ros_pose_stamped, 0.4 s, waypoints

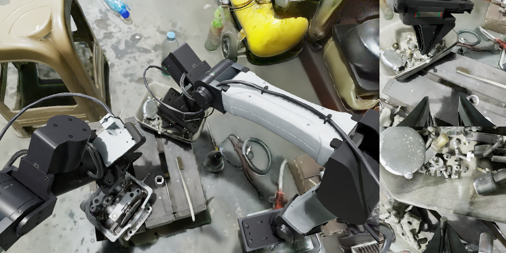R 295 -61 99, 6 42 -90, -60 -71 -37, 4. L 218 26 181, 32 -68 -66, -90 -43 1, 26. Camera 57 -2 716, 33 -18 -93, -21 -97 11
right_pose: {position: {x: 0.2948, y: -0.0612, z: 0.0994}, orientation: {x: -0.924, y: 0.314, z: 0.041, w: 0.215}}
right_gripper: {position: 0.0045}
left_pose: {position: {x: 0.2177, y: 0.0256, z: 0.1813}, orientation: {x: 0.772, y: -0.482, z: 0.348, w: 0.225}}
left_gripper: {position: 0.0260}

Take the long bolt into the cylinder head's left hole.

right_pose: {position: {x: 0.2602, y: -0.0424, z: 0.1391}, orientation: {x: -0.823, y: 0.459, z: 0.262, w: 0.210}}
right_gripper: {position: 0.0000}
left_pose: {position: {x: 0.2414, y: 0.0176, z: 0.1866}, orientation: {x: 0.697, y: -0.450, z: 0.475, w: 0.292}}
left_gripper: {position: 0.0264}
